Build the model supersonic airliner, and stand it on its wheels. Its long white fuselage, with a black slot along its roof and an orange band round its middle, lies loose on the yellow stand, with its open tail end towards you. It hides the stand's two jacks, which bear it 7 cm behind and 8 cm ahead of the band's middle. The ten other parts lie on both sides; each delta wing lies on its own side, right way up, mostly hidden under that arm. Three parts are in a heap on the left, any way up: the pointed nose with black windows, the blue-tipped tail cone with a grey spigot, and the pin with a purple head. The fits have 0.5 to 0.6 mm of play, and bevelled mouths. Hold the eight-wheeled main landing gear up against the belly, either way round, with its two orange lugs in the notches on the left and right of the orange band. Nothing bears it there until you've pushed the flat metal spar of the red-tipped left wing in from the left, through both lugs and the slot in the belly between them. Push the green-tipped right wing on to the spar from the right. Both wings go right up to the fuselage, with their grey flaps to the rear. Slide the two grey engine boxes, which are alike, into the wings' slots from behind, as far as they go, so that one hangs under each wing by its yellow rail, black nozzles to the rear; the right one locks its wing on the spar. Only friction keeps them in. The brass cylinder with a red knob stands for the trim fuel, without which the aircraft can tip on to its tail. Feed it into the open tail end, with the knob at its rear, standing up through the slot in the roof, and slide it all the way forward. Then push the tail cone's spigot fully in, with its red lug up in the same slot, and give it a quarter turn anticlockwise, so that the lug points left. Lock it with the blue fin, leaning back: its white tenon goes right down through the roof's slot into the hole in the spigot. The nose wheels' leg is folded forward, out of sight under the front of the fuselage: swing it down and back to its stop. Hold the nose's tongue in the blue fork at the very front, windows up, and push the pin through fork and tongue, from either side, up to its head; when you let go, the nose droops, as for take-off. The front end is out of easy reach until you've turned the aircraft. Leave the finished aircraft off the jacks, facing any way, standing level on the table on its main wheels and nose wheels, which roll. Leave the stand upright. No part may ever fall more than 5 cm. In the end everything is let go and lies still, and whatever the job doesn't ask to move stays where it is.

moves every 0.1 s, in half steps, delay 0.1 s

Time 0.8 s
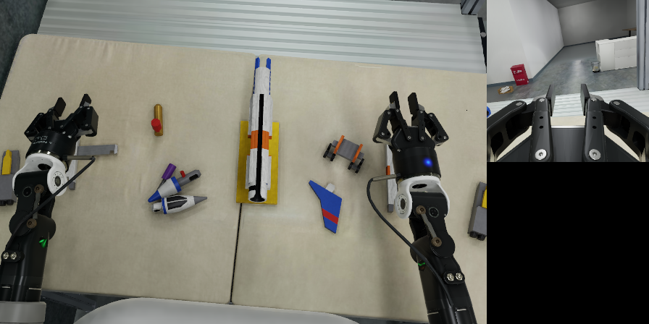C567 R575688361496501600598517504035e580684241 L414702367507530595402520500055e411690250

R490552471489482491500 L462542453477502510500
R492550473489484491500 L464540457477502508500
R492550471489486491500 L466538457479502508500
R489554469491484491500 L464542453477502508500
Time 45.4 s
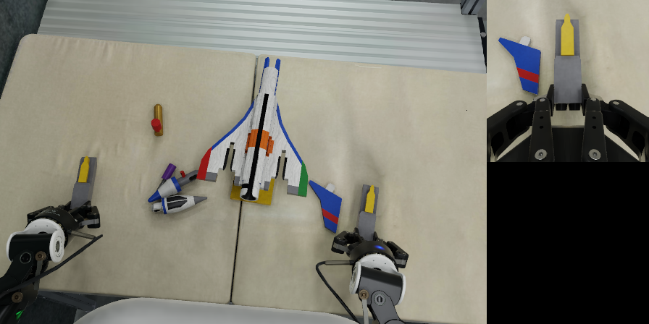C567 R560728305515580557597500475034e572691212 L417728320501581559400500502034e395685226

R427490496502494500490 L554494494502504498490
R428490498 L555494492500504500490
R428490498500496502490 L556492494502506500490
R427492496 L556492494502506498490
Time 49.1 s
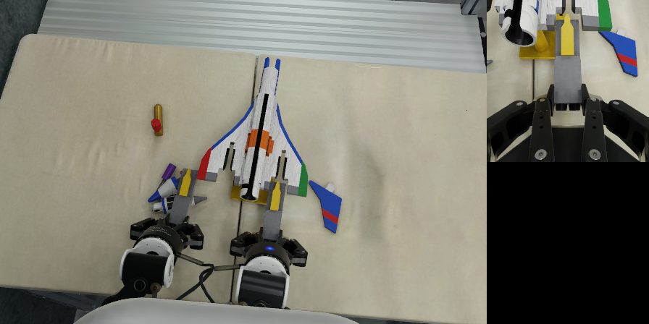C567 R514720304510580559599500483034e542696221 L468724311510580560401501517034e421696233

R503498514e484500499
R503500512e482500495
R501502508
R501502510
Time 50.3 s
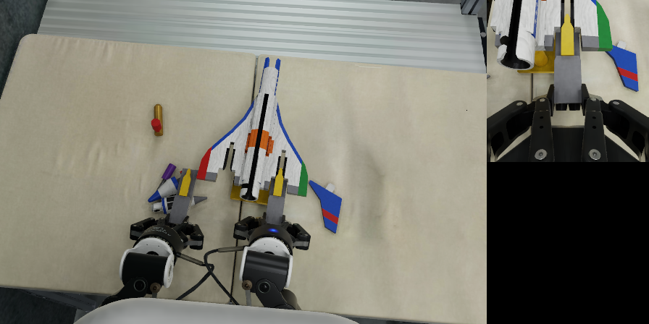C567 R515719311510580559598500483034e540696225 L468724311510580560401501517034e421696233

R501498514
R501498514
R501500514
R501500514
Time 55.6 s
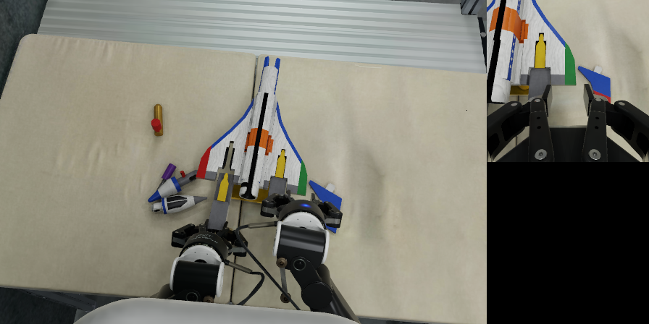C567 R528708318510579560598501483042e550694235 L488719307510580560401500516034e431696243

R502504498
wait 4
L498500504
L499500508
L499500512
L499500516
L501500512
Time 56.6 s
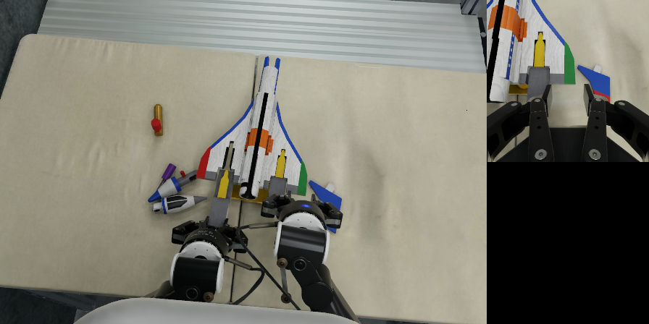C567 R528708318510579560598500483042e550694235 L488719309510580560401501516034e432696244

L501500512
L503500512
L501500512
L503500512
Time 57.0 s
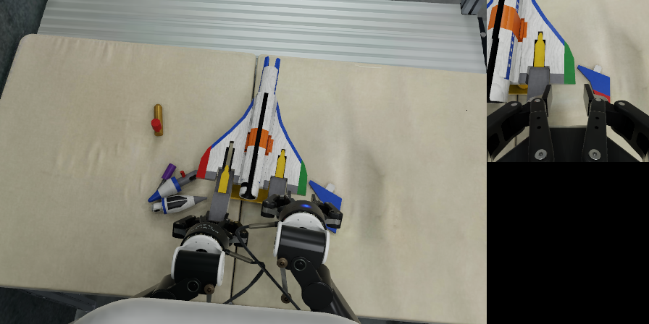C567 R528708318510579560598500483042e550694235 L488719311510580560401501516034e432695246

L503500514
L503500512
L503500512
L503500514
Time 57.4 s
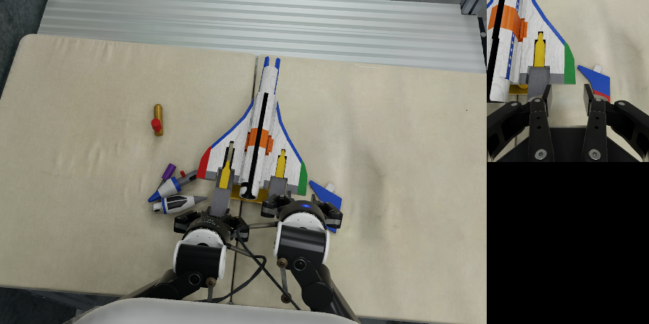C567 R528708318510579560598500483042e550694235 L488719314510580560401501516034e433695248

L501500512
L501500512
Re498500502 L501502508e499496510
L503500510
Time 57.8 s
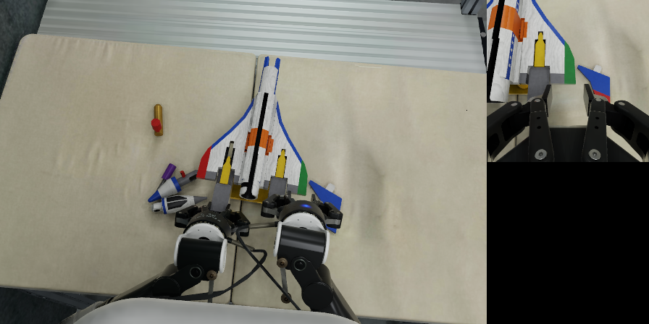C567 R528708318510579560598500483042e550694235 L489719316510580560401501516034e434695249

L501500510
L501500512
L503502512
L503500512
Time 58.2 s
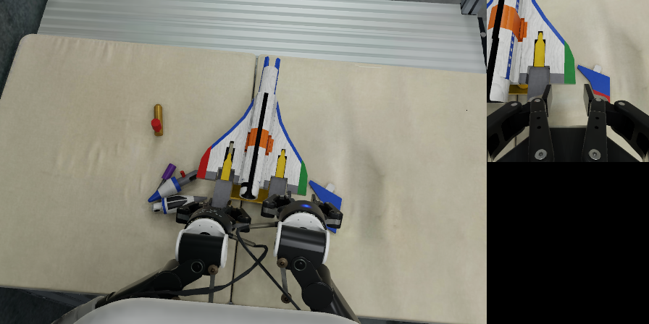C567 R528708318510579560598500483042e550694235 L489719318510580560401501516034e434694251

L501500512
L501500514
L503500512
L503500512
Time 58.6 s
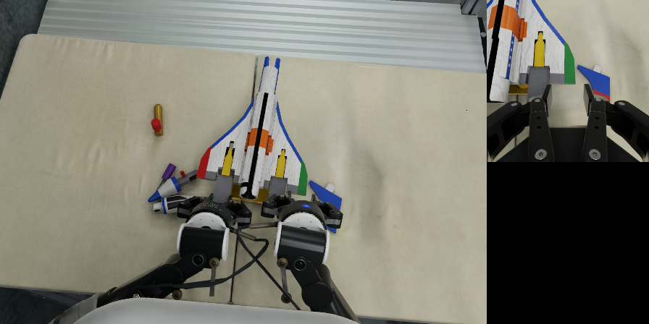C567 R528708318510579560598500483042e550694235 L489719321510580560401501516034e435693253

L503500514
L501500510
Re500500502 L500500504e495496510
L500502506
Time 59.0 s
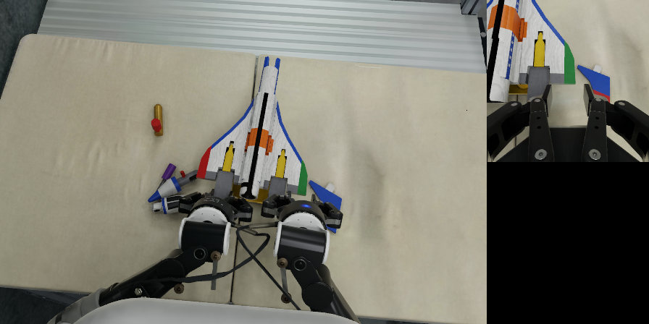C567 R528708318510579560598500483042e550694235 L490719323510580560401501516034e436693254

L501502512
L501500512
L501500510
L500500506
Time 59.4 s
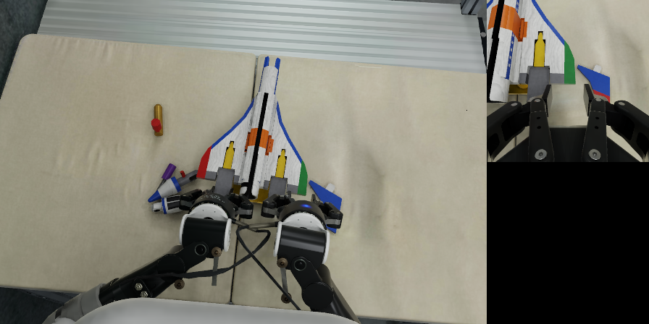C567 R528708318510579560598500483042e550694235 L490719324510580560401501516034e435692256

L500500500
hold
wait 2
R498492500502494500460 L500500500500500500514
R496486500506486502460 L500500500500500500510
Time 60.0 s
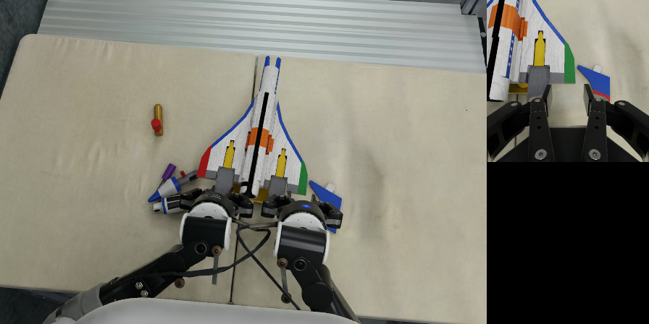C567 R528708318510579560599501483036e551694235 L490719325510580560401501516034e436692256

R496482500508482499471 L500500500500500500508
R496484496508482499491
R494482498508482499500 L500490496
R496482496508482499500 L500480494
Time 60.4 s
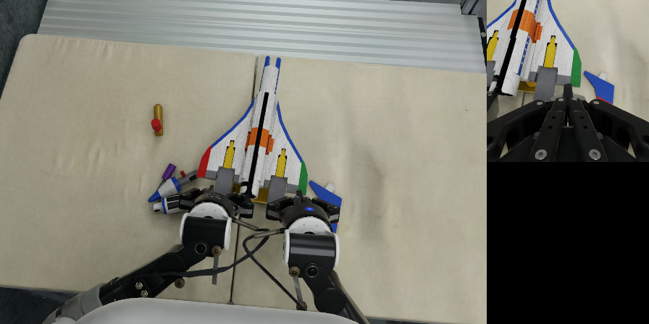C567 R526705318501576565600502496000e556694234 L490718324510580560401501516042e435692256

R496480498510482499500 L487468493
R498482498510482499500 L473462494e497506484
R496484496508482499500 L452466506e486510477
R498484496508482499500 L442476507500502498500
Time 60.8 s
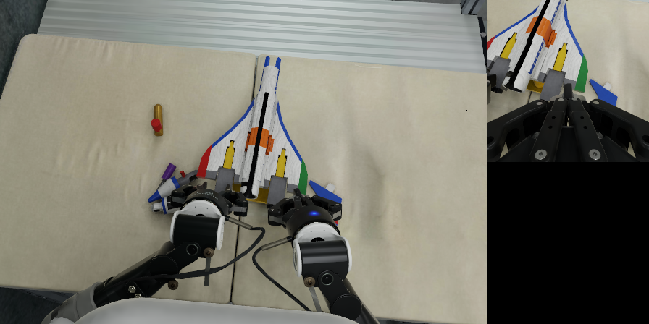C567 R525701318492572569600502510000e561693232 L487711324510579560401500516042e434692256

R500488500506490500500 L454486508
R502490500504492500500 L456494524504508500495
R498486500506488500500 L453496540508516495495e453496492
R502488500506492500500 L451496536508510499500e461498491
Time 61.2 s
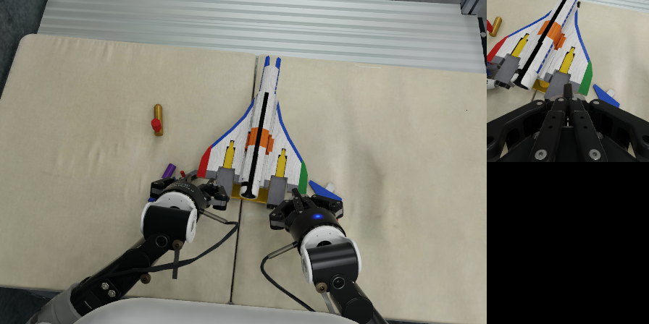C567 R524699317485569570598501519000e565692231 L478708328516577561402502522040e427692255

R500492500504494500500 L459510533508510497500
R498492500504492500500e522492504 L460518545512516495500
R500492500504494500500e525492506 L451522544508514499500
R502494502 L453522544508514499500
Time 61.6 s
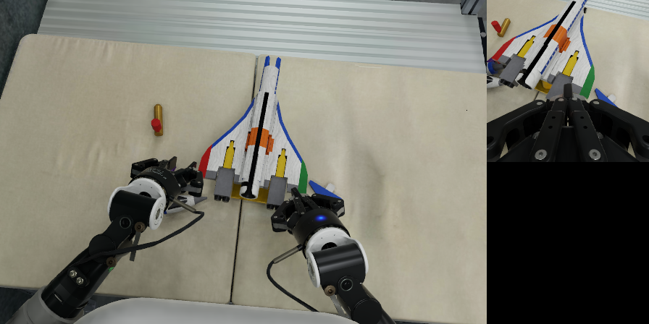C567 R523697317481568571597501524000e568691231 L470709336525572565406504533038e418691253

R500496500 L454524550512516497500
L454524546510514497500
L453526544508514497500
L454524550512516497500
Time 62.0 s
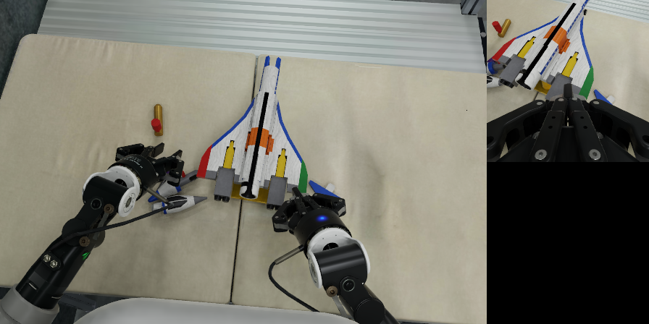C567 R523697317481567572597500525000e570691232 L463714346536566567410504544038e411688254

L454522548510514497500
L457524544508514497500
L461522541510512497500
L465518537508510497500
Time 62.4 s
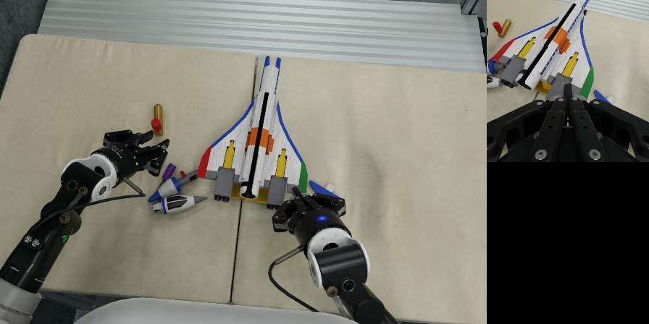C567 R523697317481567572597501525000e570691232 L455719355545559567416502555038e407684258

Re511496507 L474514528506510500500
Re511494507 L482508520
L485508515502504500500
L487508515502504498500
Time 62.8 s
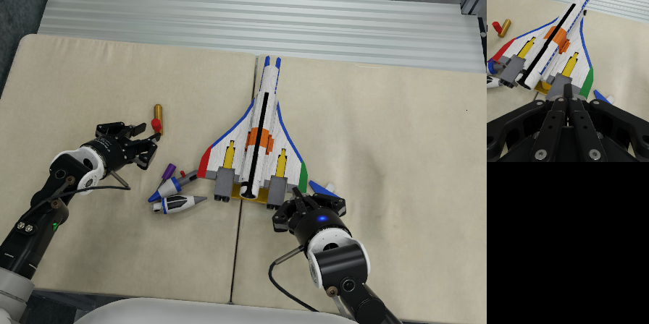C567 R524697317481567572597500525000e571690232 L451721360550556566420501560038e406682262

L485508513502504500500
L489506511
L489508511502504500500
L489506511
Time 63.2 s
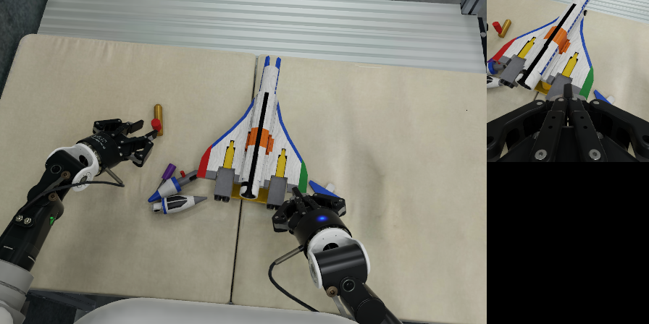C567 R523697317481567572597500525000e571690232 L449723363553554566422501562038e406680264

L489506511502504500500
L493504509
L496502504
Re508496505
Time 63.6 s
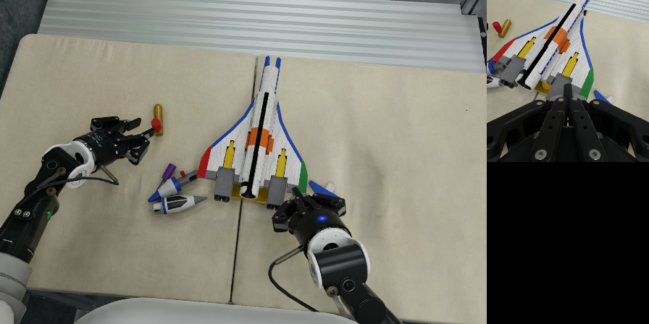C567 R523697317481567572597500525000e571690233 L447724365554553565423500564038e406679266

Re508496505
hold
hold
hold
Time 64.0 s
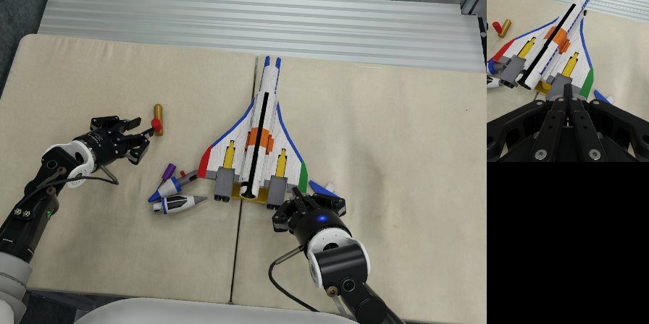C567 R523697317481567572597500525000e572690233 L447724365554553565423500564038e407679267

L504508506
L509514511
L517518517
L520522520
L520518520
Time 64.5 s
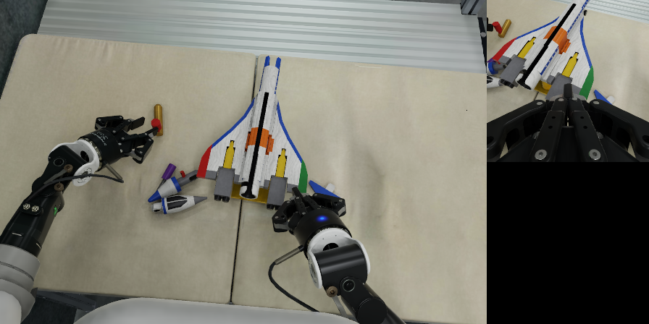C567 R523697317481567572597500525000e572690233 L449728367554553565423500564038e410678270

L516514519
L511508513
L509506507
L504502504
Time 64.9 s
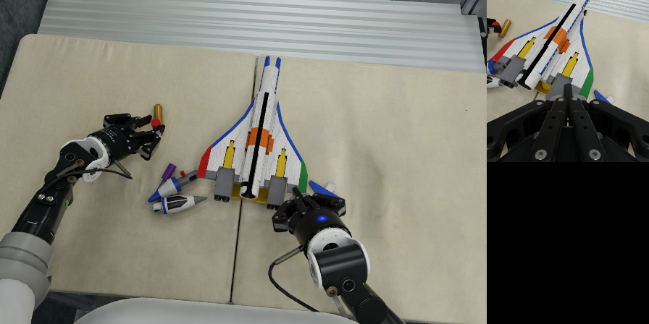C567 R523697317481567572597500525000e572690233 L451731370554553565423500564038e415677274

hold
L500500500502500500462
L500500500502500500462
L500502500500500500475
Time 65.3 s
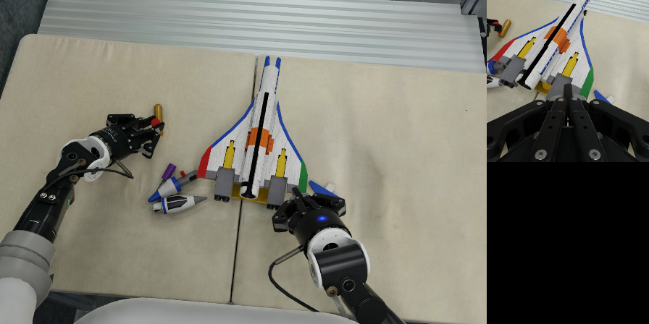C567 R523697317481567572597500525000e572690233 L452731370554552566423500564023e416676275

L498502500500500500480
L498502500500500500480
L500502498500500500480
hold
